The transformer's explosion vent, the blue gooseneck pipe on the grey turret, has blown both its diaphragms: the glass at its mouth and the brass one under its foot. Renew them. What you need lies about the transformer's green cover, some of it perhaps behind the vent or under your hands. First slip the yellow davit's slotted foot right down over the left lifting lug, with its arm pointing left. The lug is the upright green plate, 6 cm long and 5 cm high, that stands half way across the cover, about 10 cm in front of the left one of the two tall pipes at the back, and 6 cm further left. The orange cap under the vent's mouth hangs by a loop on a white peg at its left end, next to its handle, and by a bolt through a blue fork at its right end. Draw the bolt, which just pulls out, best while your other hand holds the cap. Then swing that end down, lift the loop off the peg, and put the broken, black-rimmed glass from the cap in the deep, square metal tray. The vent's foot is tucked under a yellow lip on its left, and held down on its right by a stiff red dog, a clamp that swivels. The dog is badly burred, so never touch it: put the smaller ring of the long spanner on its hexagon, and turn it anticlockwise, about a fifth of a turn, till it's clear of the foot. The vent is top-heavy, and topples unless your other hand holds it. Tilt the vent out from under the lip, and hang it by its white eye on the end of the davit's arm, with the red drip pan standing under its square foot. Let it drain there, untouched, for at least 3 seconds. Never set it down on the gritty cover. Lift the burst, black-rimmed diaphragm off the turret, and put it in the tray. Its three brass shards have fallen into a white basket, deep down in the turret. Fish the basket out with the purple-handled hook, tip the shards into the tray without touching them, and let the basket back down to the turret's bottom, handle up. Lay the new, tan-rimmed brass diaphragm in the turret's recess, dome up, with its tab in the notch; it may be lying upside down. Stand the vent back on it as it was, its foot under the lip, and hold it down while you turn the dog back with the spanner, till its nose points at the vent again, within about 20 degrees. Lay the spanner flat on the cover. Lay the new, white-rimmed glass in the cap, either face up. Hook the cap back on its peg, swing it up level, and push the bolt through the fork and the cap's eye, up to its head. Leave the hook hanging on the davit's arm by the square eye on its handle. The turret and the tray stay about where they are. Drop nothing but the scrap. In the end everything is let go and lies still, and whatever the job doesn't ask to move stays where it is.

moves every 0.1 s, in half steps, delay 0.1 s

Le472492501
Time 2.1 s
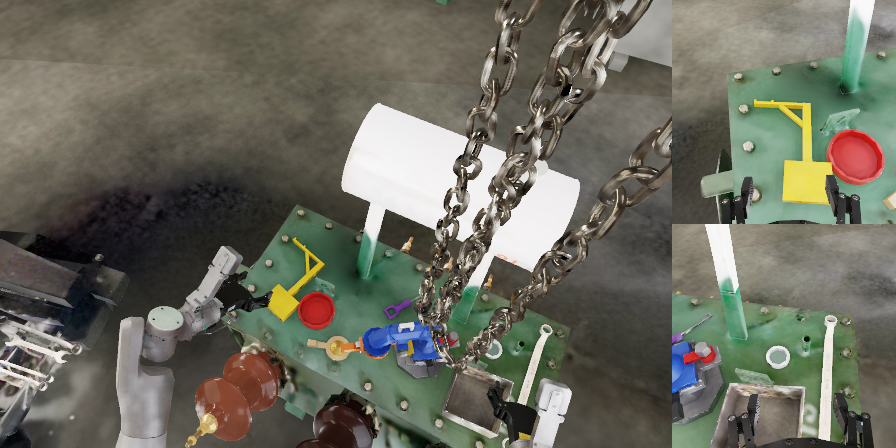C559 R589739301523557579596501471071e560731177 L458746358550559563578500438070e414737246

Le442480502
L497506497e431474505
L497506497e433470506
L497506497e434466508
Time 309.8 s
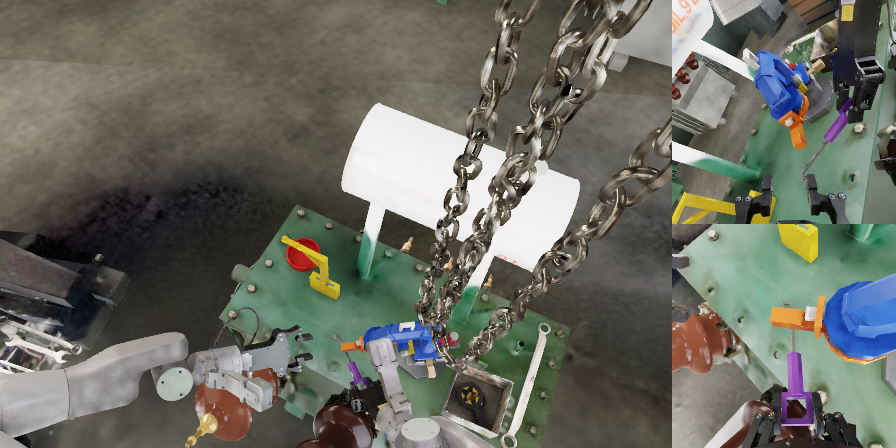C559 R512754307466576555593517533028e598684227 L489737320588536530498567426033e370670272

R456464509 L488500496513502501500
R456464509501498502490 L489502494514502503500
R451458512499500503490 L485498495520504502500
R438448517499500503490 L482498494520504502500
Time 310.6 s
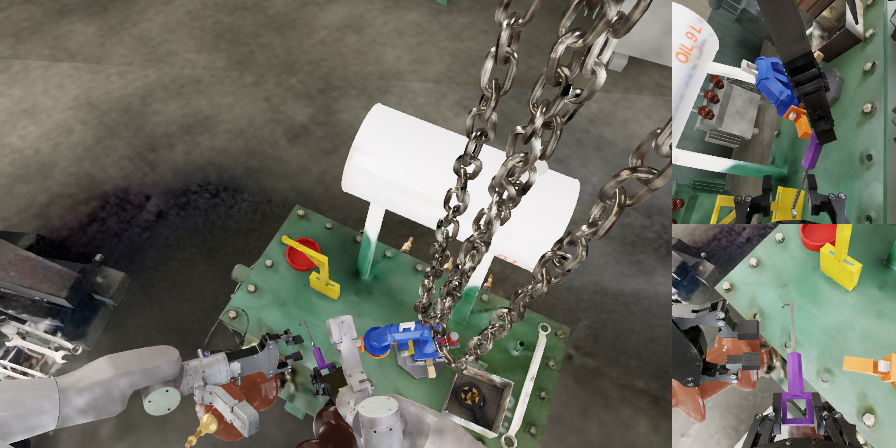C559 R494740311465577553593520532028e588683240 L484735319589529534494584446033e369666270

R470478506498500501490 L488502498510502502500
R475478508 L491502499510500502500
R480480508 L493504499507500501500
R484486504 L495502498
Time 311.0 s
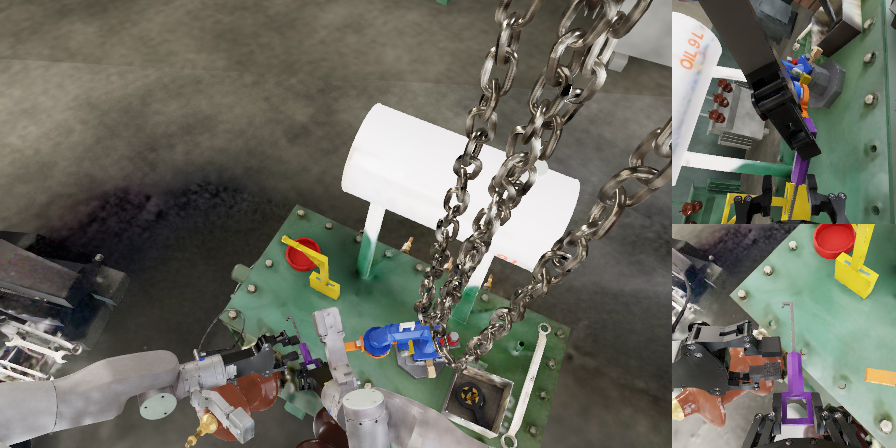C559 R488736312464577552592522531028e584683244 L483735319589527536493588452033e369665270

R490490502501502502490 L496502500503500501500
R494494502 L491500499510502502500
R496496502 L488500496514504503500
L486500497516502502500
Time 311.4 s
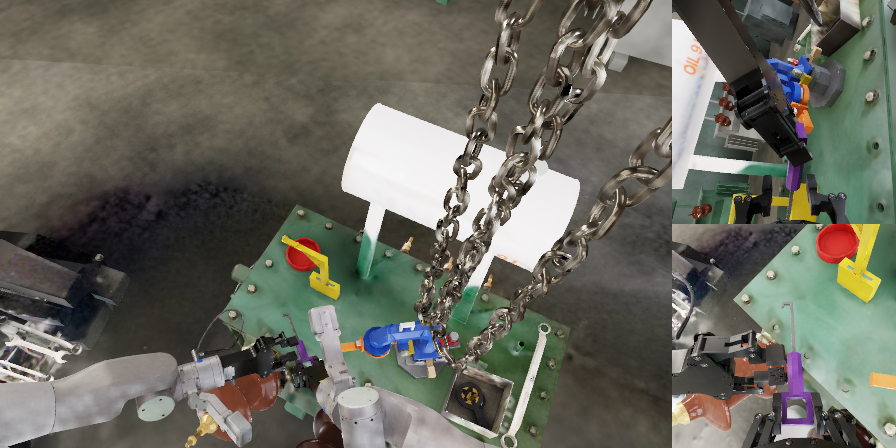C559 R487734312464577553593522531028e583683245 L482734318590525536492590457033e369664269

L487502499516502502500
L488504498512502502500
L492504501
L496504502
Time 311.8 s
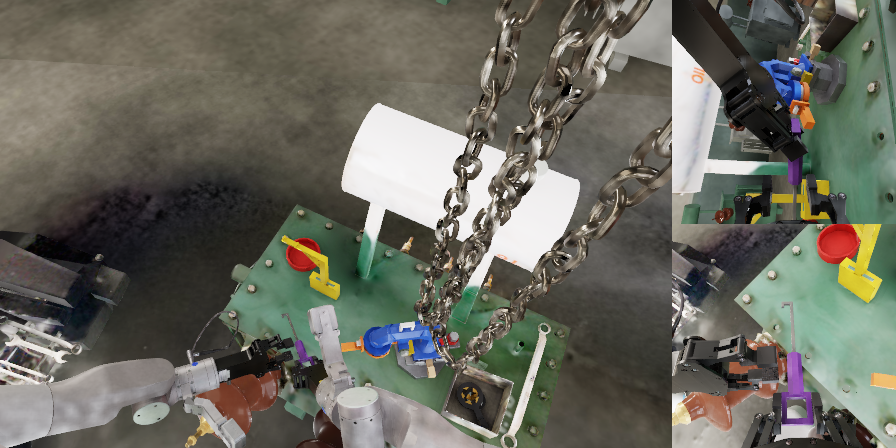C559 R487734312464577553593522531028e583683245 L480733318590522536491594466033e369664269

hold
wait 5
L510506502
L519508505
L522504506
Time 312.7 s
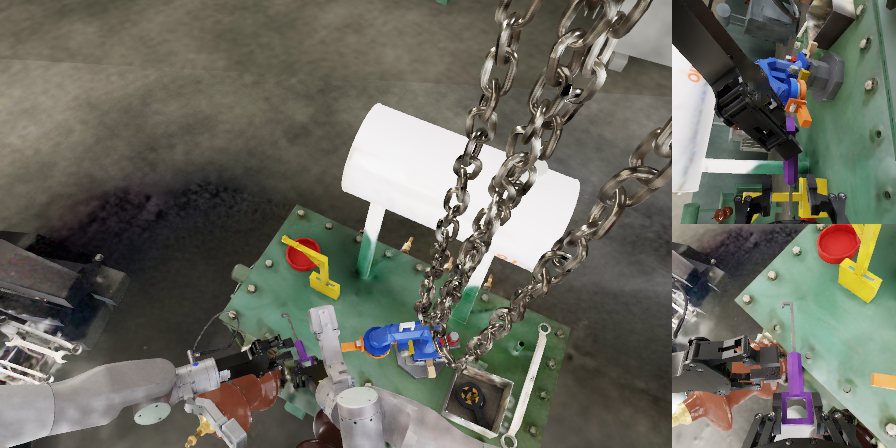C559 R487734312464577553593522531028e583683245 L481735318590523537490594466033e369665270

L518502508
L516502506
L513500505
L513500505
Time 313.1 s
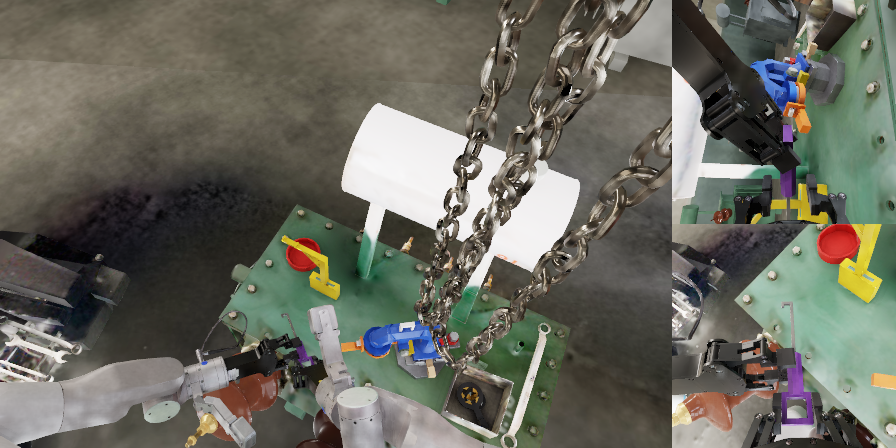C559 R487734312464577553593522531028e583683245 L484736319590523537490594466033e370668271

L513502505
L513500505499502498500
L508498503
L503496503
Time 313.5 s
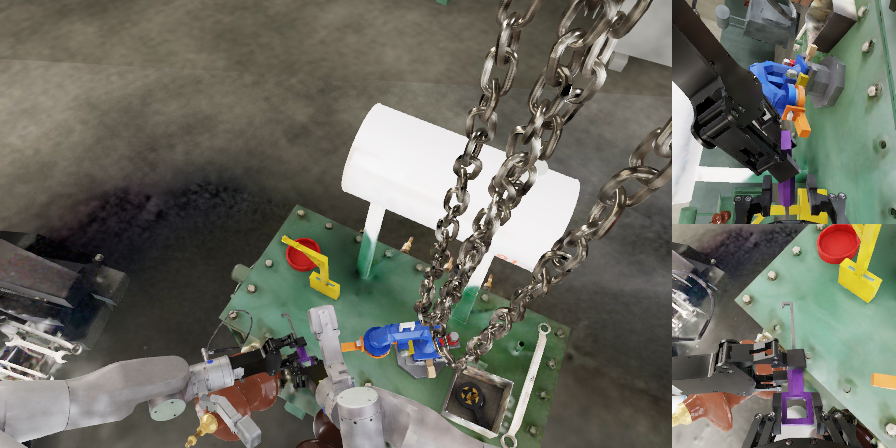C559 R487734312464577553593522531028e583683245 L486737320591523536490593466033e370670272

L501498502
L501498502
L503496501
L503496501
L503496501
L503496501
L503496501
L503496501
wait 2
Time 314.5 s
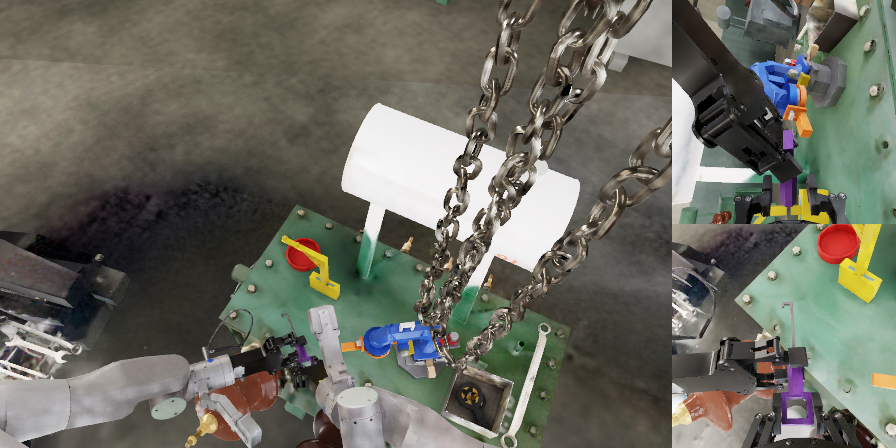C559 R487734312464577553593522531028e583683245 L486737320591523536490594466033e370671273

L500500500500500500466
L500500500500500500466
L500500500500500500478
L500500500500500500486
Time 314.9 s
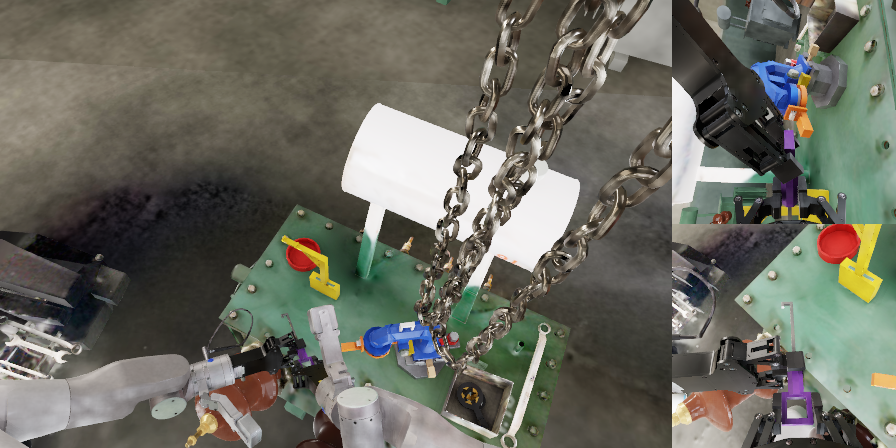C559 R487734312464577553593522531028e583683245 L486737320591522536490594466015e370671273

L500500500500500500486
L500500500500500500486
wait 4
R500500500500500500522
R500500500500500500522
R500500500500500500519
R500500500500500500505
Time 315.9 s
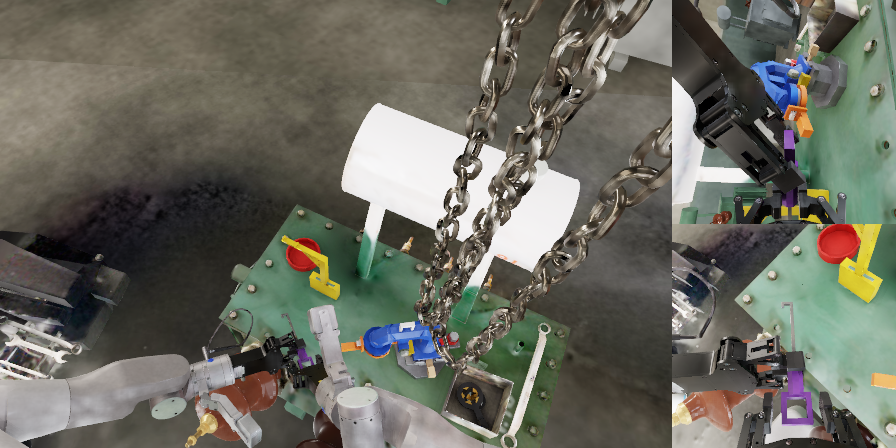C559 R487734312464577553593522531046e583683245 L486737320591522536490594466015e370671273

hold
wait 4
R513478484501502502500
R525456466503506503500
R525454466503506503500
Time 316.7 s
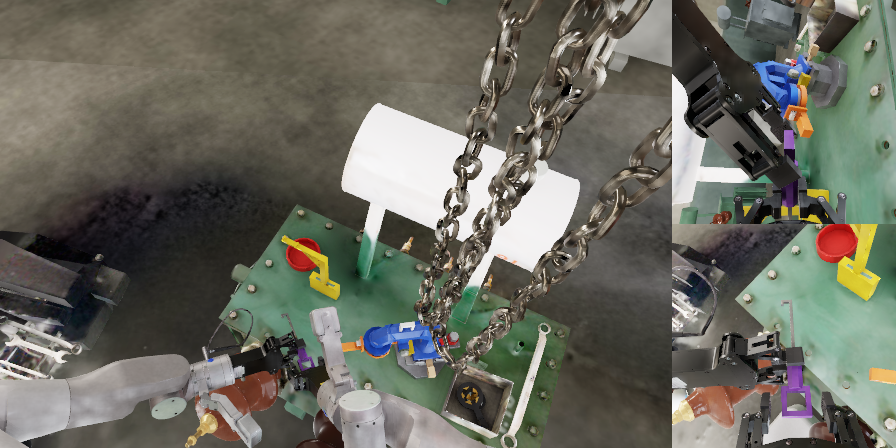C559 R488732310464576554593523529049e585683244 L486737320591522536490594466015e370671273

R518476471508514508500 L489500509492492490490
R520490475512526512500 L480500519483482479490
R527510465512526514500 L472508522480480478490
R535520464516524513500 L472510520480480478490
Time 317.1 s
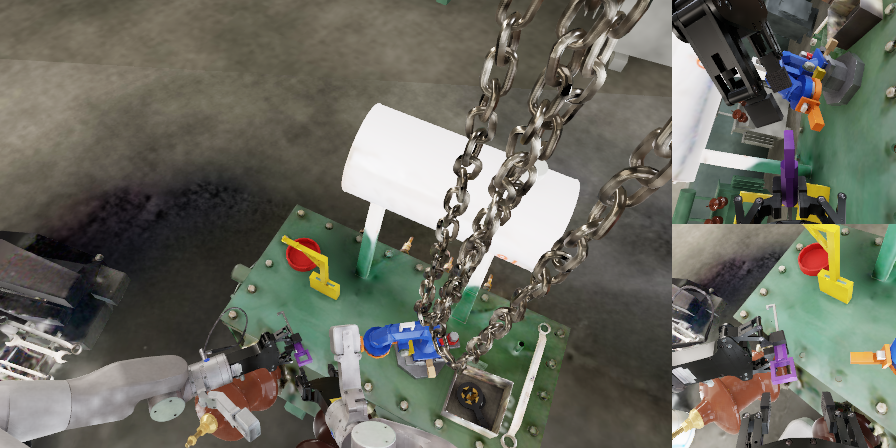C559 R493726306467569565594527518049e590684238 L484736323589516542503591459015e370671273

R551530466518518508500 L473508520481480480490
R560536467519512505500e542518424 L476510516482482482490
R550532475514510503500 L483508511488488486490
R553534476513508501500 L484508513488490488490
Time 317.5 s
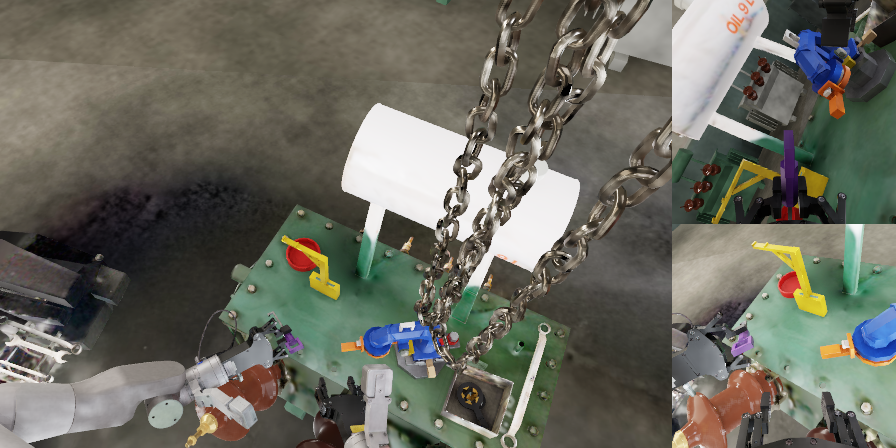C559 R503729301473555579595531511049e597690225 L479736328585509552522583449015e371673273

R559532480520506501500 L482506518488486486490
R564540478517506499500 L482506518488486486490
R565538480514504498500 L484508520486488486490
R571536484516506496500 L485506526485488485490
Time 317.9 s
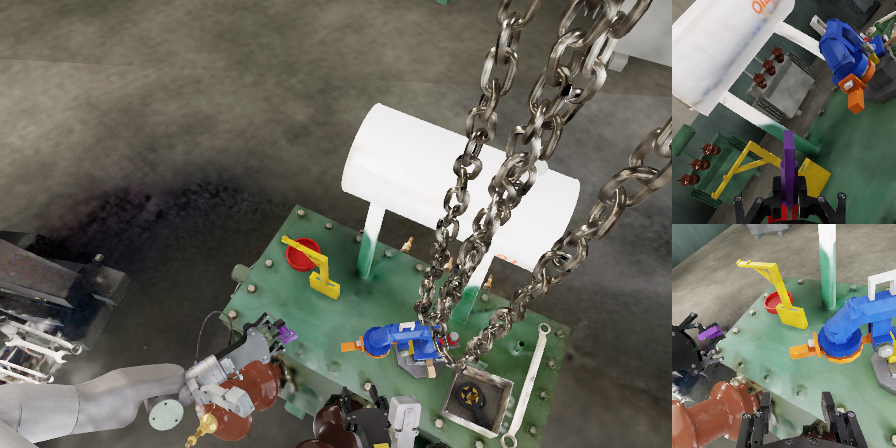C559 R513733299475542587595530513049e602690212 L476737332581505559536575445015e371676274

R574536485516506496500 L485506526487488484490
R571534484511504495500 L486506530488488486490
R576530484508506494500 L489508535486488486490
R574524486508506492500e510486440 L489504537487488484490
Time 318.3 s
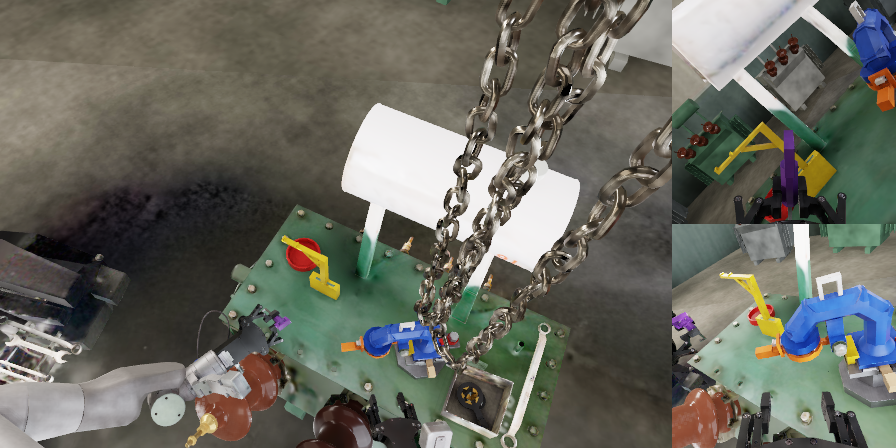C559 R527737297479531592596526513049e606688200 L473738338576503565549564441015e372678275

R575522488503504492500e509480442 L490502539487488484490
R580514489499504492500 L490504543487488484490
R579508491500506489500 L492504542488488486490
R578500496495506489500 L493504546488488486490
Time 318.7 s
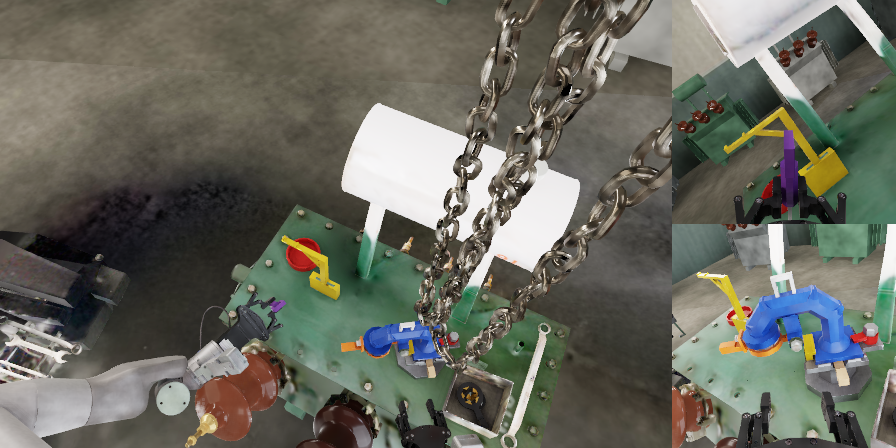C559 R541741294482530594597520512049e608683189 L471739346569502572561551440015e374681276

R578498494491504489500 L495504550487488484490
R576490496493504488500 L494504552487490484490
R577488498488504488500 L494504554487490484490
R577486498486504486500 L493504557487488484490
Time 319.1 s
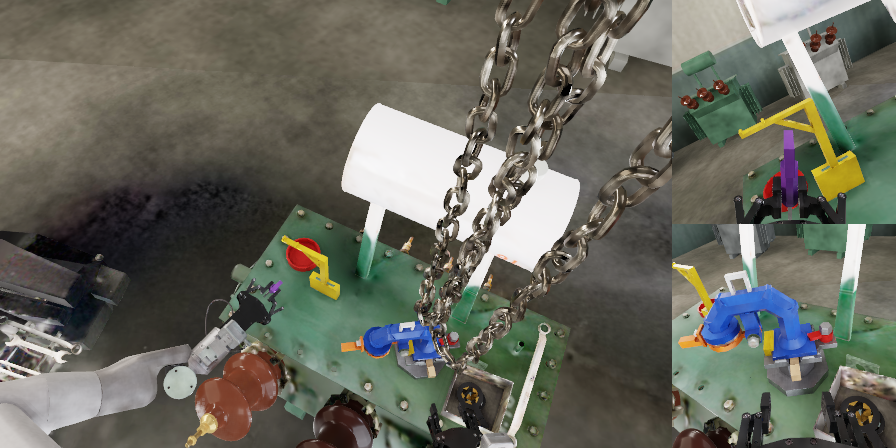C559 R556741293487537592599513508049e609676181 L469740356563502577571537440015e376685278

R576478501488504486500 L497502555487490484490
R574480500486504486500 L496502558487490484490
R575480499486504486500 L495502561487488484490e514530503
R574480500488504488500 L495504556488490486490e514530503
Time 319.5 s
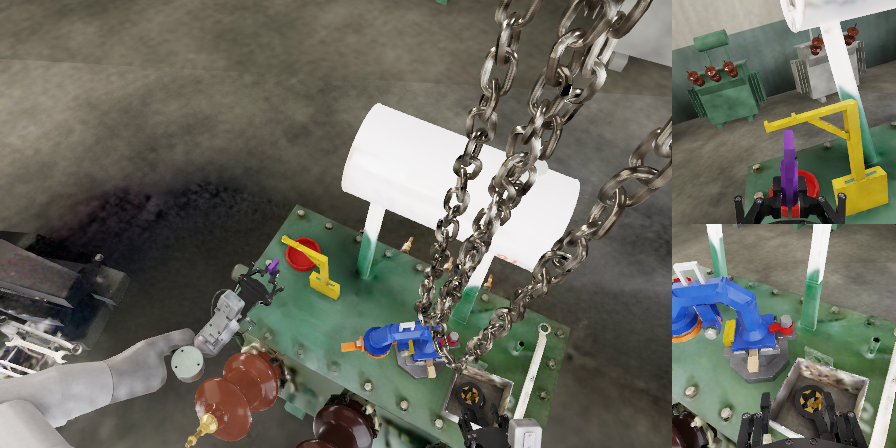C559 R571739292493549587600505505049e608669174 L468741368557503582580521443015e379689280

R546486502494502492500 L496506532492494492490
R519492503 L495506530492494492490
L496506538491492489490
L495502541494492490490
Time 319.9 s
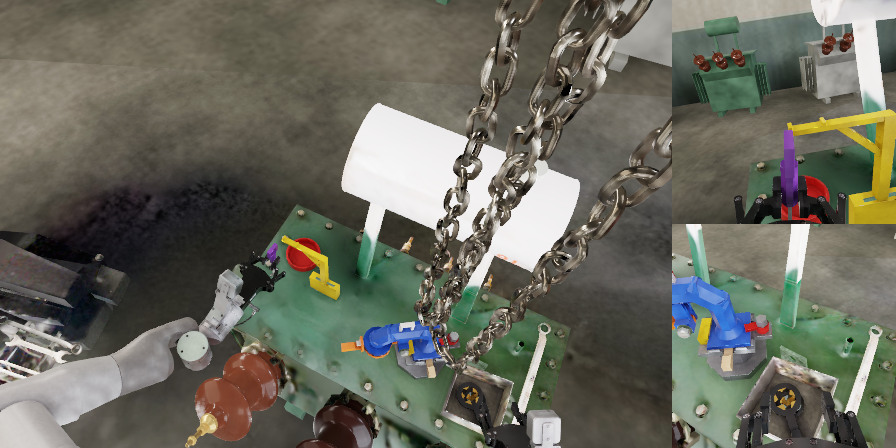C559 R578737293497552585600501504049e607667171 L467743376553505584584510447015e381693281

L498502531492494492490
L497502525493494494490
L498498516
L506500508498498496490
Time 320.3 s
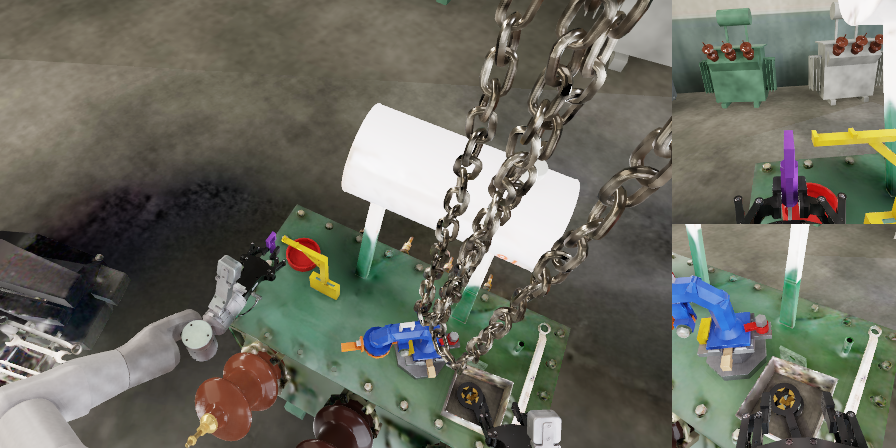C559 R578737293497553585600500504049e607667171 L467743381550507586587503450015e383695282

L510500504
L513502501499498498490
L510500502497498499490
L512500502
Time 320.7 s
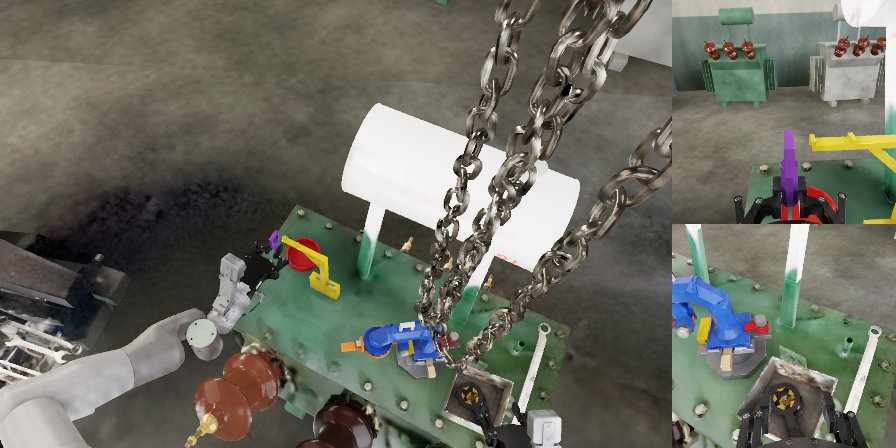C559 R578737293497553585600500504049e607666171 L469744382549507587587501451015e384697283

L512498502498498496490
L509500501
hold
hold
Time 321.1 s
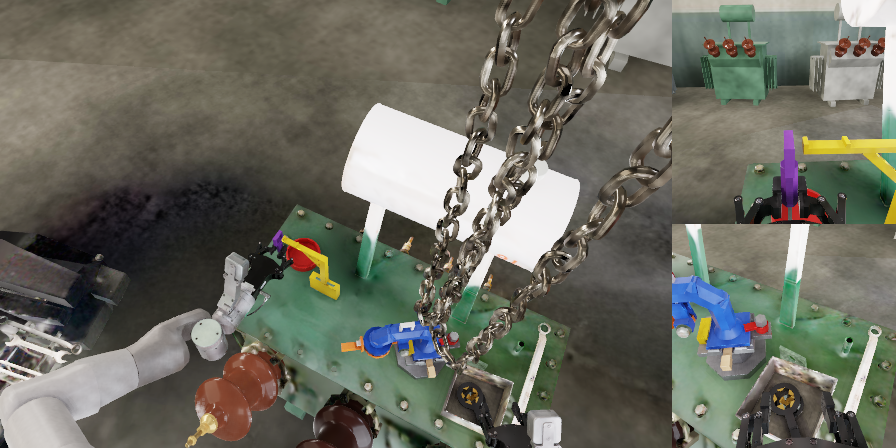C559 R578737293497553585600500504049e607666171 L471744382549507587587499451015e385698283

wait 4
L507498501
L517496504
L517496499
L510498498
